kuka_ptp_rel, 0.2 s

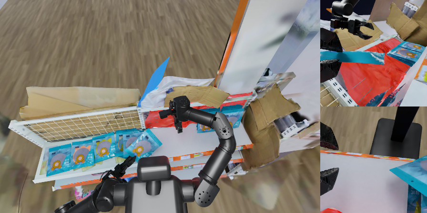R joints -125 -37 117 -102 -36 42 89, 413 -177 283, -29 -4 -95, 93 23 -30, 36. L joints 36 59 -25 -112 -104 34 44, 286 152 151, 61 -76 22, 69 37 -62, 11. Camera -111 -39 1375, 56 -1 -83, -5 -100 -2

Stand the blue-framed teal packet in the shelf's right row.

R: PTP_REL {A1 3.34, A2 -1.04, A3 -5.48, A4 0.05, A5 -7.04, A6 0.58, A7 -3.46}
R: GRIP(36.4)
L: PTP_REL {A1 -4.61, A2 1.92, A3 -0.54, A4 -0.02, A5 -7.70, A6 -3.22, A7 -1.43}
L: GRIP(0.0)
